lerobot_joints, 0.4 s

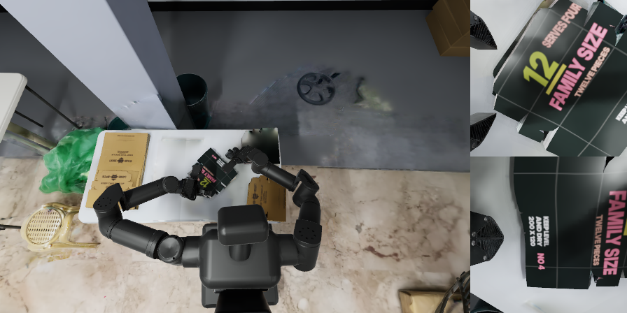R joints -50 -23 69 -87 36 10 60, 509 63 79, 28 38 -88, 61 63 47, 0. L joints 97 109 67 -126 131 34 48, 278 207 72, 7 -16 -98, -21 -97 15, 82. Camera 64 12 1314, 33 0 -94, 0 -100 0
{"right_j1.pos": -49.8, "right_j2.pos": -23.1, "right_j3.pos": 68.6, "right_j4.pos": -87.3, "right_j5.pos": 36.3, "right_j6.pos": 10.0, "right_j7.pos": 59.5, "right_grip.pos": 0, "left_j1.pos": 96.6, "left_j2.pos": 109.0, "left_j3.pos": 67.0, "left_j4.pos": -126.0, "left_j5.pos": 130.8, "left_j6.pos": 34.2, "left_j7.pos": 48.4, "left_grip.pos": 76}

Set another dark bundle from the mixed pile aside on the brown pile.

{"right_j1.pos": -49.7, "right_j2.pos": -22.8, "right_j3.pos": 68.8, "right_j4.pos": -87.1, "right_j5.pos": 36.4, "right_j6.pos": 10.0, "right_j7.pos": 59.3, "right_grip.pos": 0, "left_j1.pos": 96.8, "left_j2.pos": 109.1, "left_j3.pos": 66.8, "left_j4.pos": -125.7, "left_j5.pos": 130.8, "left_j6.pos": 34.3, "left_j7.pos": 48.4, "left_grip.pos": 76}
